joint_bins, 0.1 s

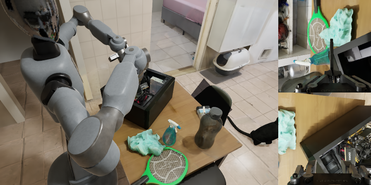R joints -114 -18 98 127 13 39 -70, 338 -171 367, 16 37 -91, -6 93 37, 48. L joints 138 39 -94 -118 1 -13 28, 408 -45 293, 14 -72 -68, -7 68 -73, 4. Camera 73 -798 973, 31 68 -66, 91 -42 0

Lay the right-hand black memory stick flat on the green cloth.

128 128 128 128 128 128 128 118 129 128 127 127 130 128 124 0
